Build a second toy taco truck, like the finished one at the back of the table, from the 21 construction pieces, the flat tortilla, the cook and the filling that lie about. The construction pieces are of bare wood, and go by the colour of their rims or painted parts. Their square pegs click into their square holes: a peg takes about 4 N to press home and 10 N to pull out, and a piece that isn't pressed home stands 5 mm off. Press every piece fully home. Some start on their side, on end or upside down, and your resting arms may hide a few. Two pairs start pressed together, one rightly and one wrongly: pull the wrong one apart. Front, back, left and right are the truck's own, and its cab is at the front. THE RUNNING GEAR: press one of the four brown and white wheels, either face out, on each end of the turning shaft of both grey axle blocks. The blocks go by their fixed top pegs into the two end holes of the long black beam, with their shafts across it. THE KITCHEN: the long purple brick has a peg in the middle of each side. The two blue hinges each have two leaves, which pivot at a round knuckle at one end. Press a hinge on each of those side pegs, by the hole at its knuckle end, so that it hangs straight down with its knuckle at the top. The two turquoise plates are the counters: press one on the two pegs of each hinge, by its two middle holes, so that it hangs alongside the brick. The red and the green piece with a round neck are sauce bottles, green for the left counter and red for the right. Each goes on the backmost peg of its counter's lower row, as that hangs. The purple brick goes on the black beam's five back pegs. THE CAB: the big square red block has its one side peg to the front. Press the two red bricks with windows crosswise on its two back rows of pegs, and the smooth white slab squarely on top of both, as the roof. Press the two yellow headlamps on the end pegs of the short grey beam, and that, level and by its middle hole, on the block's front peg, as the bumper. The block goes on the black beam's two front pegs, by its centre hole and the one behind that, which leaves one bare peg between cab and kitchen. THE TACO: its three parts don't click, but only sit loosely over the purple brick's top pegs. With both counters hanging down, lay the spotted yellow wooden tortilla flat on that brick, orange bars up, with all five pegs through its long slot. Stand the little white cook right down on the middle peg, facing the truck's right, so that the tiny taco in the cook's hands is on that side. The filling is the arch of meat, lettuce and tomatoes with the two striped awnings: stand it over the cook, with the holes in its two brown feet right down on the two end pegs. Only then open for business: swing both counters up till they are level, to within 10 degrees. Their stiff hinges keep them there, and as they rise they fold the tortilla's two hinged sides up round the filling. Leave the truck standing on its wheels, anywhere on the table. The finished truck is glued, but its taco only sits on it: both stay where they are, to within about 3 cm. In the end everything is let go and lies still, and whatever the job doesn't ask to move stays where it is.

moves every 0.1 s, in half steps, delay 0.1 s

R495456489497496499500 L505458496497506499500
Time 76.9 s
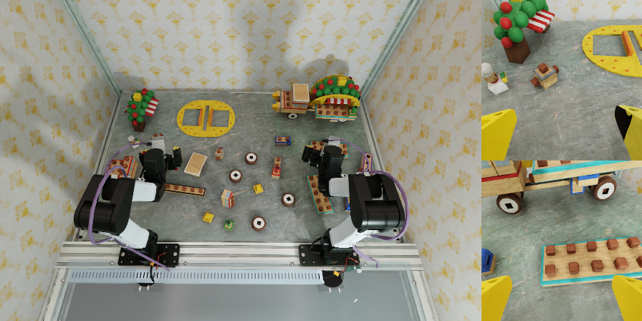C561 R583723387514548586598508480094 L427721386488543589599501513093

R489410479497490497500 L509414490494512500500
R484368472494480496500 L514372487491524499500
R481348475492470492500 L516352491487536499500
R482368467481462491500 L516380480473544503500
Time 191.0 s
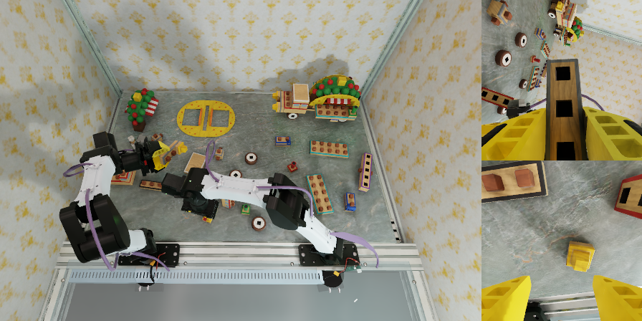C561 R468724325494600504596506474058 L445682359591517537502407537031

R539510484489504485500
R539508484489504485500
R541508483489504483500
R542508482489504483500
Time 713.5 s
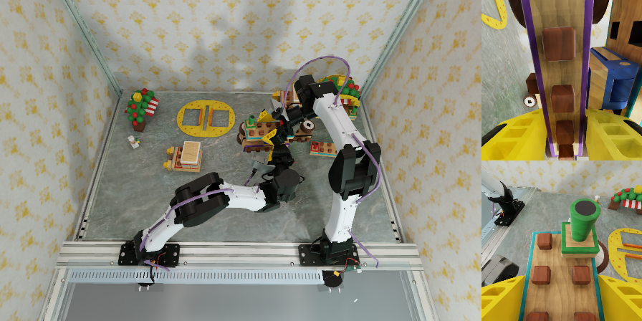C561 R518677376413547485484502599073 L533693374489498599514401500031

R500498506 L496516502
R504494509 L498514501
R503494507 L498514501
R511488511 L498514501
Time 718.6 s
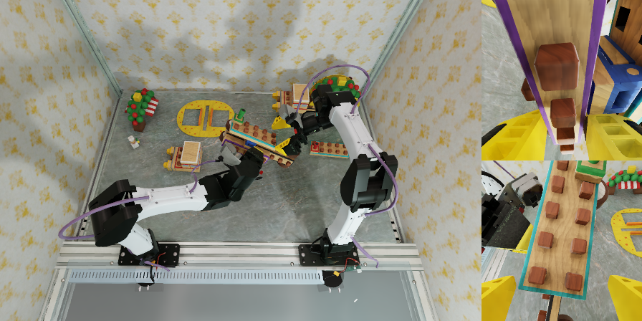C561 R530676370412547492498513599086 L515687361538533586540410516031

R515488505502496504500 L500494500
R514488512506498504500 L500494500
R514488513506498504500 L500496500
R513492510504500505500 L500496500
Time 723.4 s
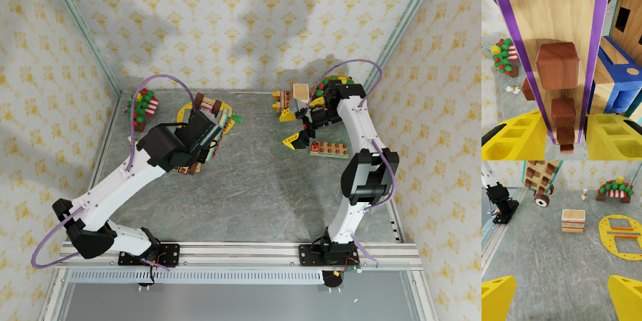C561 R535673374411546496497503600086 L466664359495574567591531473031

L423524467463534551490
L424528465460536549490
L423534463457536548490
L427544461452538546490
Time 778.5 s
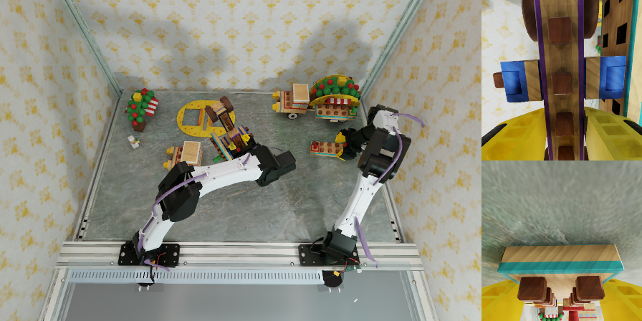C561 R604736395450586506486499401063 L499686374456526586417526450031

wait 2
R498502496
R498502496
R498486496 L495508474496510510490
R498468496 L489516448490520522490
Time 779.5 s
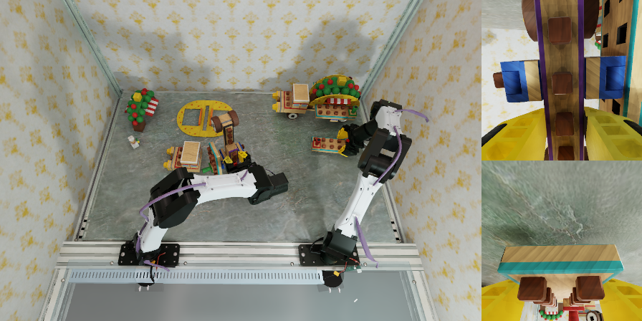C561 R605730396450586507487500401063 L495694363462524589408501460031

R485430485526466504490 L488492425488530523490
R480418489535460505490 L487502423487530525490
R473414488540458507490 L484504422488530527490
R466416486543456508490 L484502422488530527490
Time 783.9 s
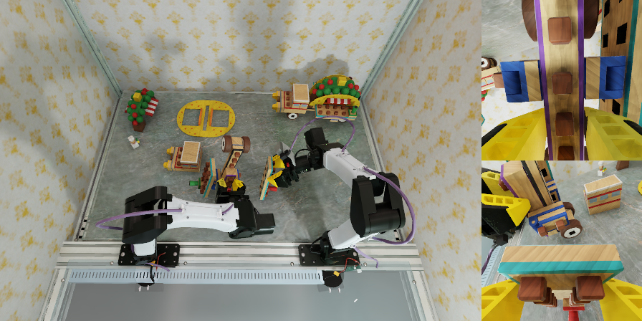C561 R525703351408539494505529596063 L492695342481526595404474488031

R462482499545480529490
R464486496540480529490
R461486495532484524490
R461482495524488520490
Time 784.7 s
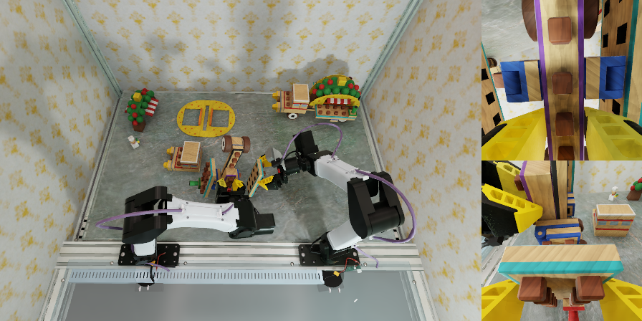C561 R516703350406532491493508599063 L492695342481526595404474488031

R474482494507496512490
R474482496509496511490
R482484499509498511490
R487484501510498509490
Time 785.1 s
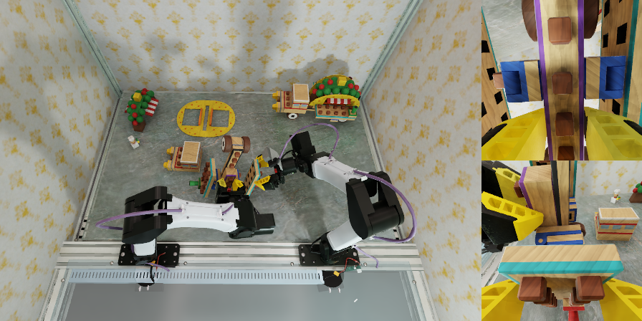C561 R513702349405530489492509599063 L492695342481526595404474488031

R492486501510498509490
R493486499510498509490
R493486499510498509490
R493486499510498509490
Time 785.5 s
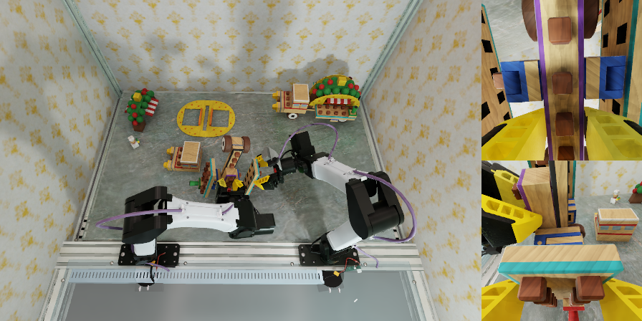C561 R513702350405530490492509599063 L492695342481526595404474488031

R493486499512496508490
R494486502512498508490
R494488502509498507490
R496490502507498506490
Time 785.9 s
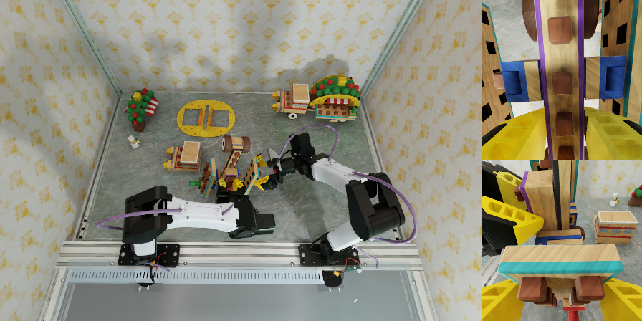C561 R512701349405529490492506599063 L492695342481526595404474488031

R498492501504498505490
R499494498
R499498498
hold
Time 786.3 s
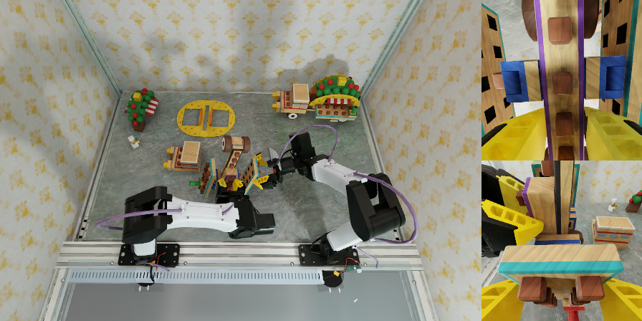C561 R512700350404527491491503600063 L492695342481526595404474488031

hold
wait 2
L504498505502502499490
L508496509502506499490
L508496509503506501490
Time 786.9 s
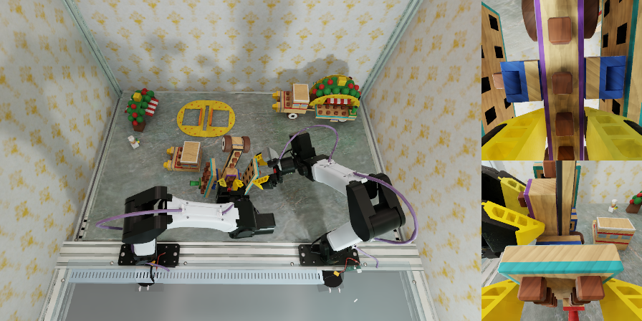C561 R512700350404527490491503600063 L492695342481526595404475488031

L509498507
L508498503
L507500501
hold
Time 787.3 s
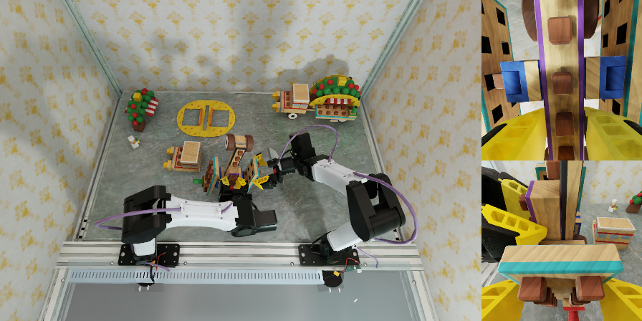C561 R512700350404527490491503600063 L494695343483526595403476489031

hold
hold
hold
hold
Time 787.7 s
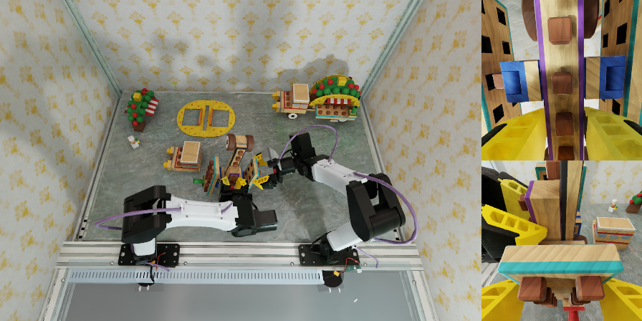C561 R512700350404527490491503600063 L495695343484525595404476490031

hold
hold
hold
hold
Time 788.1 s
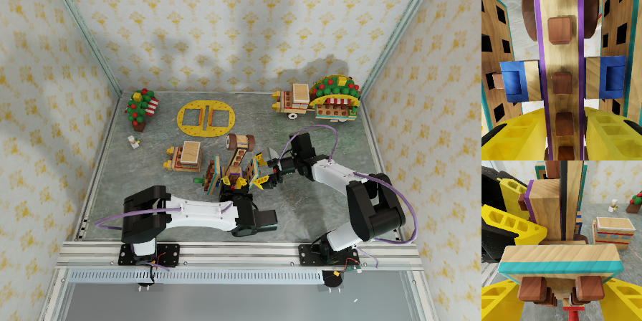C561 R512700350404527490491503600063 L495695343484525596404475490031

hold
L497502499500502504490
L497502499498502510490
L497502499498502510490
L497502499499502507490
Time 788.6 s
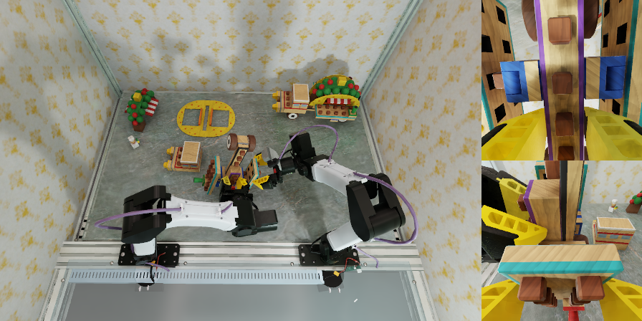C561 R512700350404527490491503600063 L495695343484525596404474491031

hold
L497502499
L497502499
L497502499
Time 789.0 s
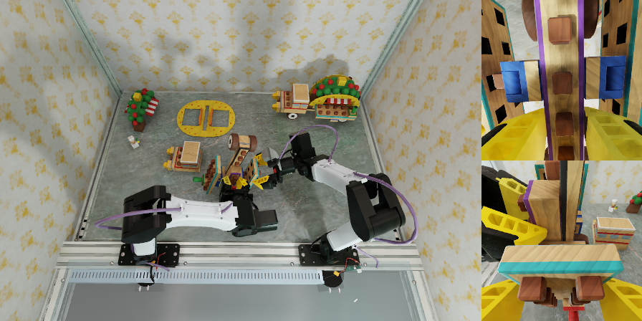C561 R512700350404527490491503600063 L495695343484525596405471491031

L497502499
L497502499
hold
hold
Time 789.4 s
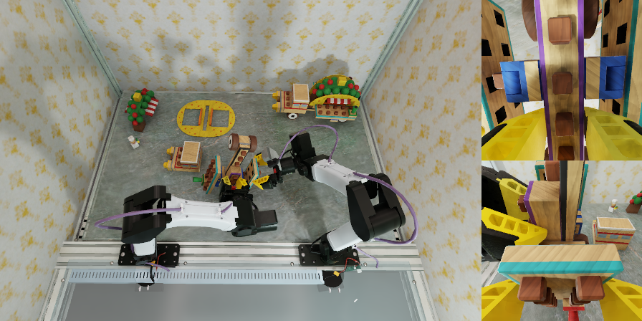C561 R512700350404527490491503600063 L495695343484525596405471492031

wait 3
R503500501 L500500500500498496490
R503500503 L500500500501498493490
R503500503 L500500500501498493490
R503500503 L500500500501498493490
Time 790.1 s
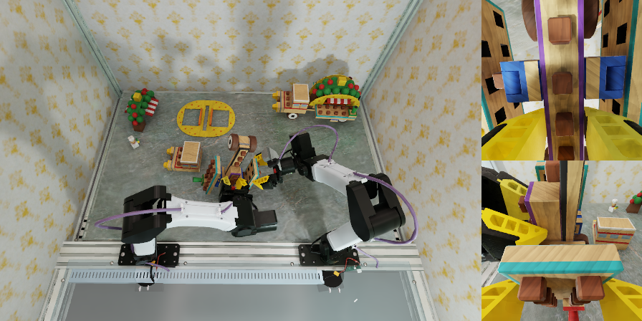C561 R512700350404527490491504600063 L495695343484525596405471491031

R504500505 L500500500500498494490
R504500505
R502498504
R500498504
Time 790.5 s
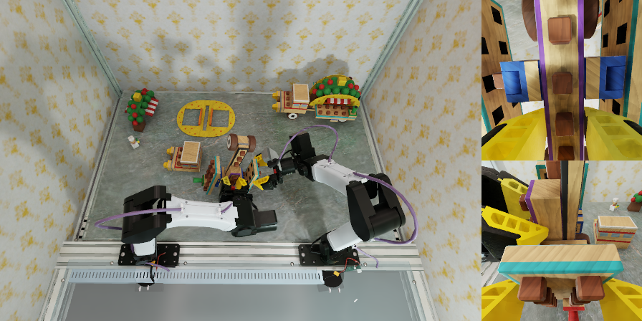C561 R512700349404527490491505599063 L495695343484525596404473491031

R500498504
R500496504
R500496504
R500496504
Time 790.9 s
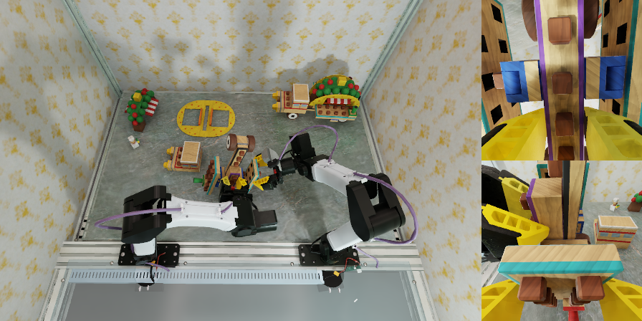C561 R512700349404527490490504599063 L495695343484525596404474490031

R500496504
R500496504
hold
hold
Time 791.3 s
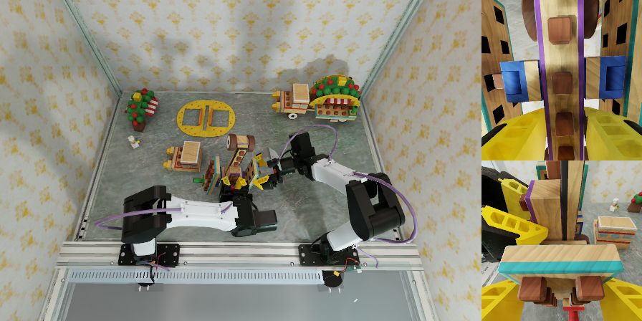C561 R512700349404527490490504599063 L495695343484525596404474490031

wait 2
L507500501501500493490
L516500502503500486490
L516500502503500486490
L514500503501500487490
R497496497501500502490 L520502500501500482490
R496492495502498504490 L525502498500500478490
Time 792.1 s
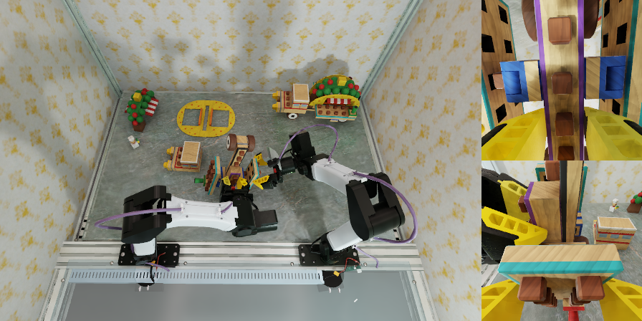C561 R512700350404527490490504599063 L495695343484525596403476490031

R496490495 L523502499500502478490
R493488494504496505490 L527504497500502478490
R492484492505494507490 L529504496499502477490
R493486494505494507490 L525500498501502482490
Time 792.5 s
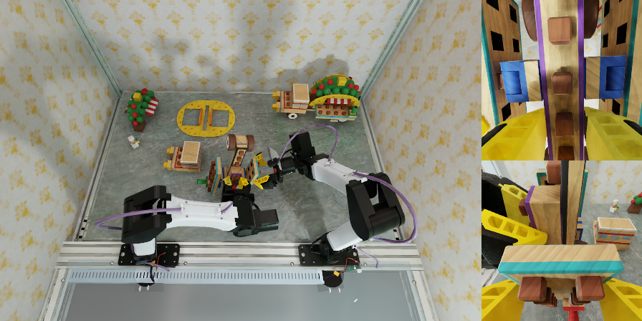C561 R512700350404526489490504599063 L496695343485526595402481490031

R493486494504494505490 L523500499501502482490
R494490496503496503490 L517500499501502487490
R497496497503498501490 L511498500503500492490
R497498499503500501490 L509498501502500495490
L509498501502500495490
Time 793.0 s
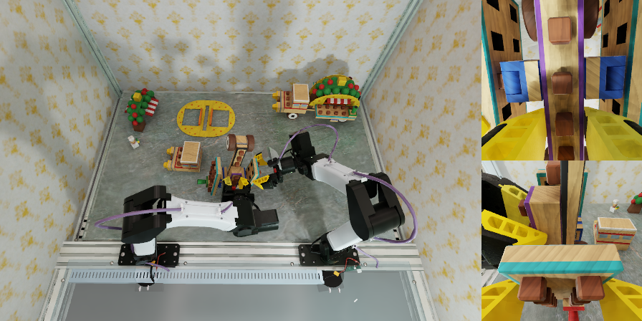C561 R512700350404526489490504599063 L497695343485526595402481490031

L509498501502500495490
L509498501502502495490
L509498501502502495490
L509498501502500495490
L509498501502500495490
L509498501502500495490
L509498501502500495490
L509498501502500495490
L508498499501500493490
L508498499502502495490
L509498501
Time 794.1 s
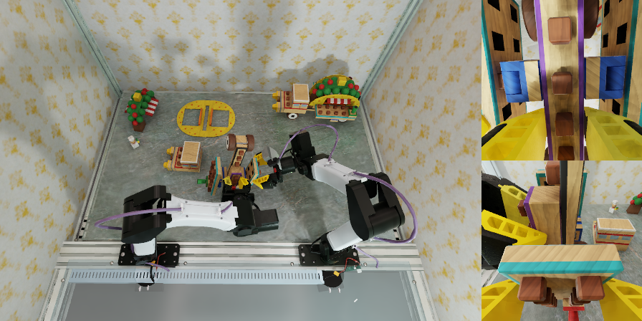C561 R512700350404526490490504599063 L496695343485526596402481490031

L506498500
L504498500
L504498500
L504500500
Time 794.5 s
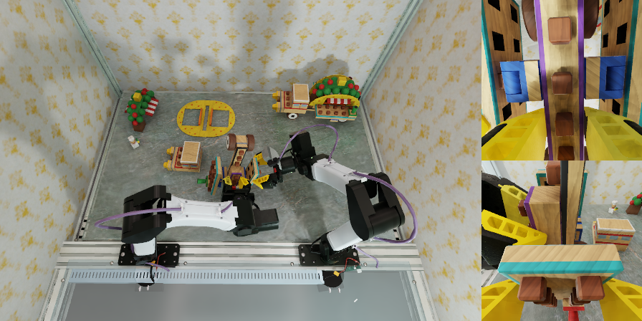C561 R512700350404526490490503599063 L497695344485526596402480490031

L504500500
hold
hold
hold
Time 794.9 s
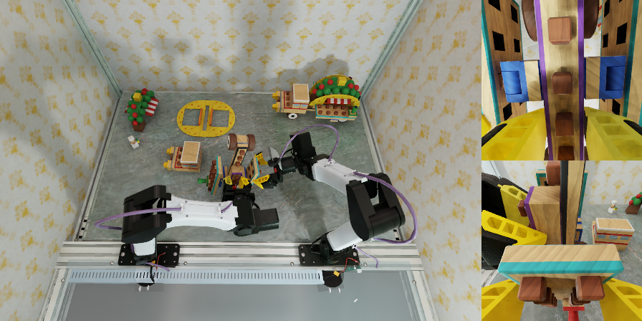C561 R512699350404526490491503600063 L497695344485526596402480490031

hold
hold
hold
hold
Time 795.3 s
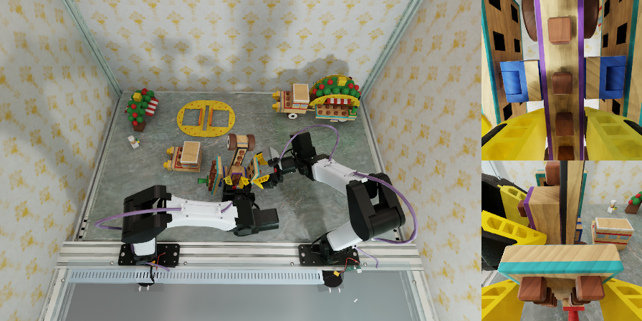C561 R512700350404526491491503600063 L497695344486525596402481490031

hold
R496494495501496502490 L516498497
R492488492502494506490 L532498498498500496490
R489482489503492507490 L540498496498500490490
R487478486504488509490 L545498494497500484490
R484472483507486512490 L548498491497502473490
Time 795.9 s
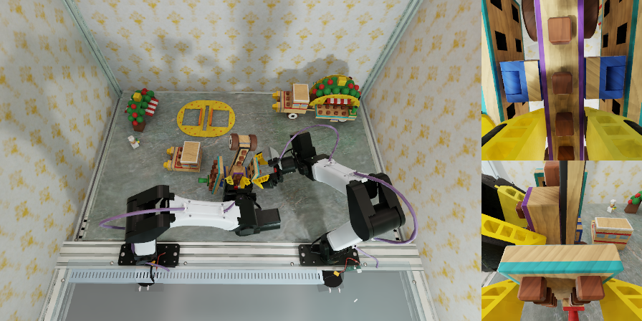C561 R512700350404527491491503600063 L498696344485525596403479490031

R483466479508482514490 L554498490498502464490
R479460476509480516490 L560498488497502458490
R478456473510478519490 L568498486497504451490
R474450470511476521490 L576498485496504445490
R473446466512472523490 L586496483496504439490
R469440463513470525490 L594496480495506432490
R468436461516468528490 L602496479497506425490
R468436461516468528490 L602494479496506428490
R468436461514468529490 L602492479495506432490
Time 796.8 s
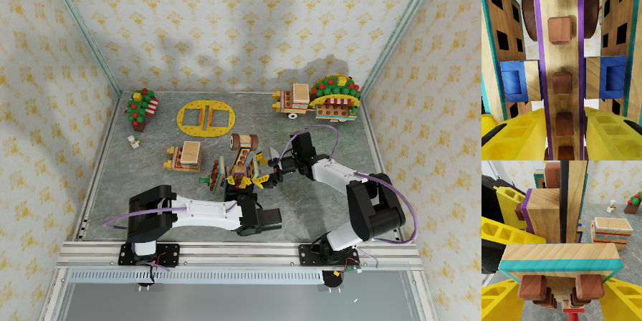C561 R512700350404527491491502600063 L499696344485525596403479490031

R468436461514468527490 L602492479495502431490
R468436461514468527490 L601492477496500428490
R468438461514468527490 L599494478497502425490
R468438459514468527490 L595498479497506421490
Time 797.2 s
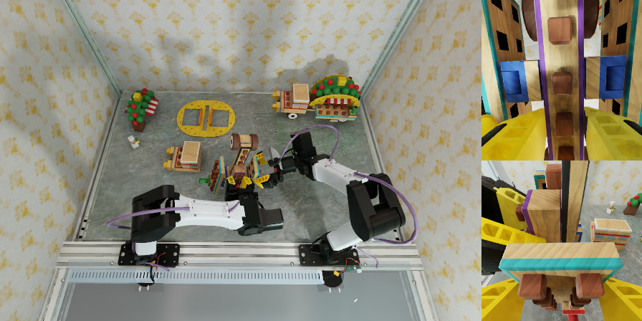C561 R512699350404526491491502600063 L499696344483525595403479488031

R468438459514468527490 L595498479496512424490
R468440459513468525490 L596496481497516425490
R466440460513468525490 L598494480496514430490
R466440460513468525490 L598492480494512435490
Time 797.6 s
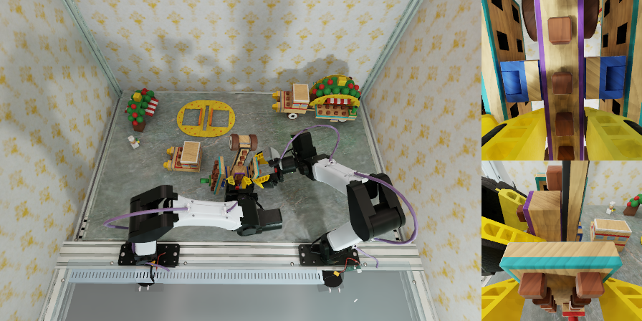C561 R512699350404526491491501600063 L499696344485524596402482489031

R469444463509472522490 L587492480494508444490
R472452469509476520490 L575494483494504450490
R475458472505478517490 L565494485495504457490
R478464474504482516490 L555494487494504466490
R481470480503484512490 L547496489495502474490
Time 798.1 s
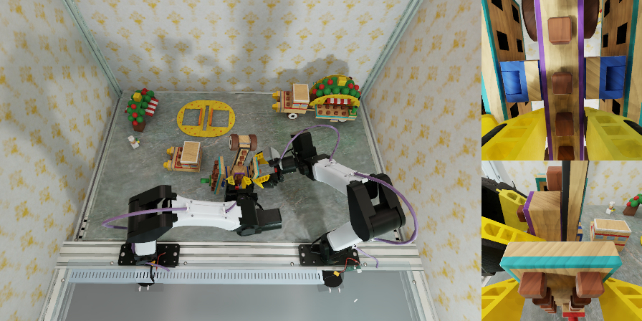C561 R513699351404526491491501600063 L499696344485524596402482489031

R484476483502488510490 L537496489495502483490
R484478483502486510490 L537496489495502483490
R485482485499490507490 L529496492495502489490
R488488488498492505490 L523496492495502493490
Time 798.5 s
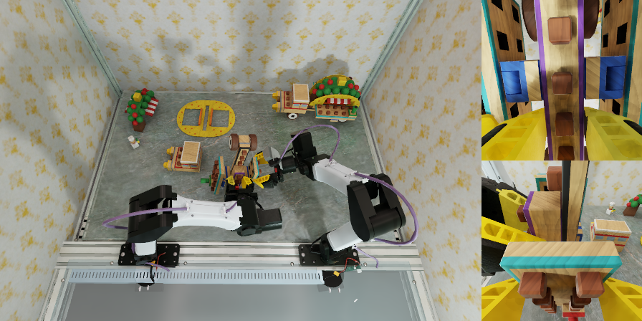C561 R512699350404526491491501600063 L499696344485524596402482489031

R489492489497494503490 L517496495497502497490
R492496492496496502490 L511496495496502502490
R495500493 L505496496496500506490
R496502495495498498490 L499496498497500512490
R497504497493500499490 L498494496497500512490
R497504497493500499490 L498494496497500512490
R496504495493500499490 L498496496497500512490
R496504495495498498490 L499496498497500512490
R496504495495498498490 L499496498497500512490
R496504495495500498490 L498496496497500512490
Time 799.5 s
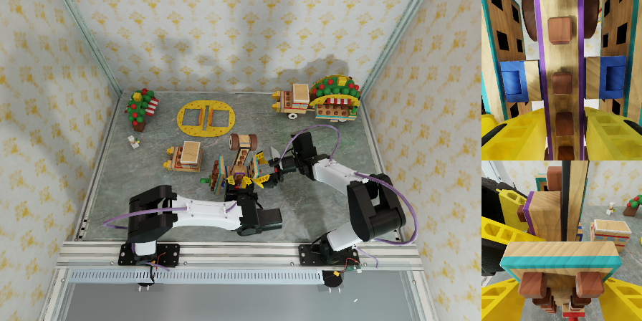C561 R512699350404526491491501600063 L499695344485524596402482489031

R497504497495500498490 L498496496497500512490
R497506497 L497498499498500510490
R497506497 L497498499498502510490
R497506497 L497500499499502509490
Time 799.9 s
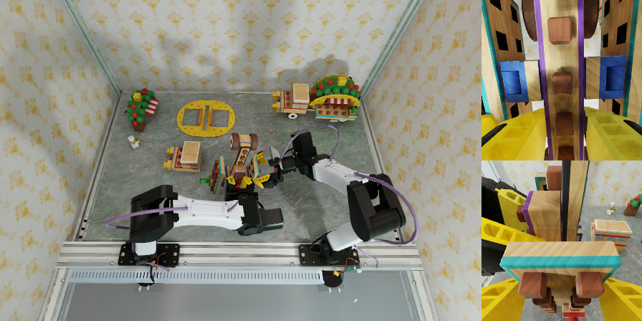C561 R512699350404525491491502600063 L499695344484525595403480489031

R497506497 L499500498499502507490
R497506497 L499500498499502507490
R497506497 L499500498499502507490
R499506498
R499506498
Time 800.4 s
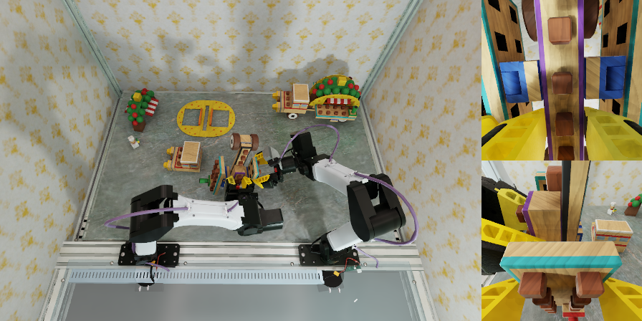C561 R512699350404526491491502600063 L499695344484525595403478489031

R500504500
R500504500
hold
hold
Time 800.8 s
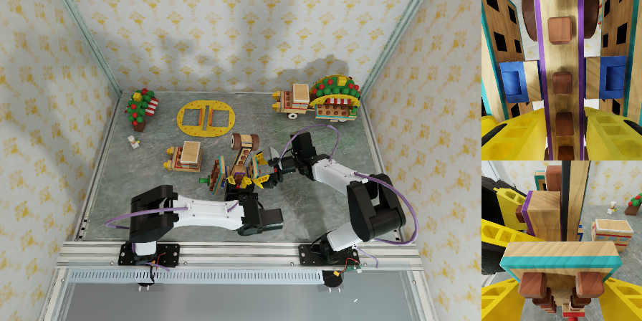C561 R512699350404526491491502600063 L499695344484525595403478490031

R500504500497500499514
R500504500497500499511
R500504500497500499510
R510504509 L492504501
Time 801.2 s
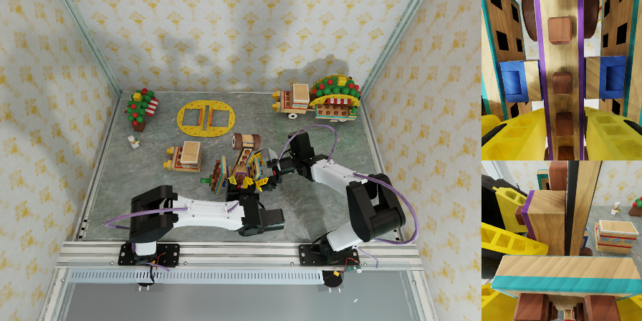C561 R511699349404526488489502599074 L500694343485525596403479491031

R511504511 L491506504
R511504511 L491506504
R526498511 L491506504
R541494511 L490506502
R551488509 L490506502
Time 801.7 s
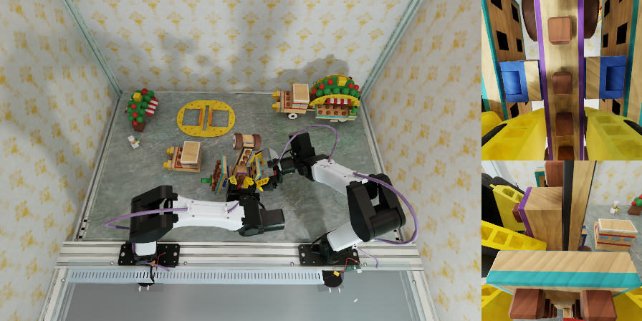C561 R513699349404527490490503599074 L501694343486525596403479491031

R553480502 L490506502
R546482496499494503500 L490506502
R538486493497494503500 L491506499
R521494483494494502500 L476492521498496494490
